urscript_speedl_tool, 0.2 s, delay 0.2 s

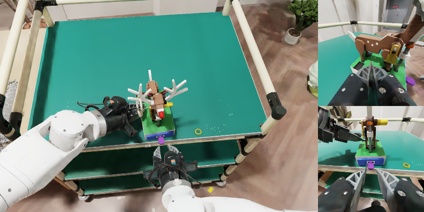R 18 706 277, -17 50 85, 98 1 19, 30. L -51 680 393, 70 47 55, 61 1 -79, 0. Camera 746, 1 86 51, 100 -1 0

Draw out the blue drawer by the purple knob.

speedl(in_tool([-0.001, -0.002, 0.028, 0.00, 0.00, 0.00]), a=5) # right
rq_move(166) # right
speedl(in_tool([-0.013, 0.002, 0.011, 0.00, 0.00, 0.00]), a=5) # left
rq_move(255) # left
